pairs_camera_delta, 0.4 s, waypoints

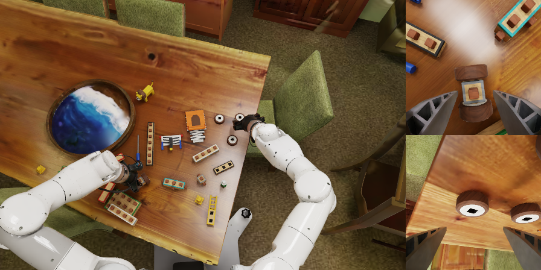R 189 -82 1378, -23 -32 92, -95 30 -13, 70. L -282 197 1246, 23 29 93, 51 78 -37, 44. Camera 1285, -1 -41 -91

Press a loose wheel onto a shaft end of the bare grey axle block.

R: position x=+0 y=+0 z=+0 rotation rx=+0.0 ry=+0.1 rz=+0.0 grip=-1 | L: position x=+98 y=-11 z=-10 rotation rx=+0.6 ry=+12.3 rz=+37.2 grip=+6
